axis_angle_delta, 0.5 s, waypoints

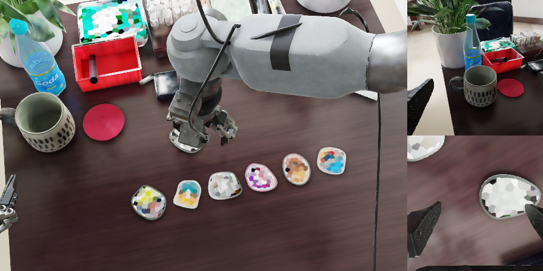R 502 -21 32, 0 0 -100, 49 87 0, 89. L 419 336 233, 92 -25 -28, -26 -97 2, 100. Camera 107 54 908, 41 -8 -91, -19 -98 0

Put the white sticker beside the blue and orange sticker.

right position: 1.6 3.1 -1.5; rotation: 0.00 -0.01 -1.00 1.4; gripper: 8.9
